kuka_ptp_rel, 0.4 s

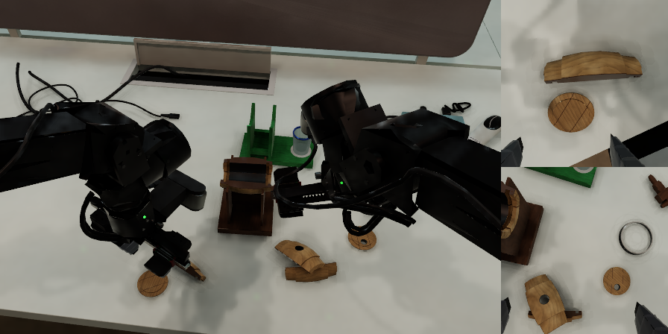R joints 34 90 73 -40 15 16, 359 -123 150, 56 7 -83, 21 -98 6, 87. L joints -32 103 77 -62 0 -2, 282 128 60, 1 -3 -100, -50 -87 2, 60. Camera -37 -53 611, 68 7 -73, 11 -99 0

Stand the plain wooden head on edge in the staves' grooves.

R: PTP_REL {A1 -7.92, A2 -3.81, A3 -2.10, A4 -3.03, A5 -8.20, A6 -9.08}
R: GRIP(87.8)
L: PTP_REL {A1 -0.03, A2 0.25, A3 0.14, A4 0.29, A5 0.48, A6 0.21}
L: GRIP(59.0)
